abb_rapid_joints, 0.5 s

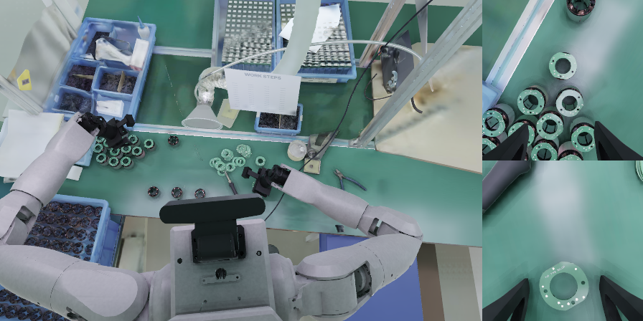R joints -19 -54 59 110 -23 -50 23, 398 -132 13, 13 36 -92, 91 -41 -3, 61. L joints 64 66 -84 -84 27 25 55, 605 386 157, 12 -34 -93, -94 -34 0, 55. Camera 39 -44 1306, 35 -2 -94, -9 -100 -1
T_ROB_R: MoveAbsJ [-18.8,-53.6,59.2,109.6,-23.4,-49.7,22.8], vmax, fine, tool0;
T_ROB_R: g_MoveTo 61.5;
T_ROB_L: MoveAbsJ [63.5,66.1,-83.8,-83.5,27.0,25.3,54.9], vmax, fine, tool0;
T_ROB_L: g_MoveTo 55.3;

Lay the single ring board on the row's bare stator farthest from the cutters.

T_ROB_R: MoveAbsJ [-19.7,-53.8,60.4,109.1,-24.1,-49.1,22.3], vmax, fine, tool0;
T_ROB_R: g_MoveTo 38.5;
T_ROB_L: g_MoveTo 56.1;
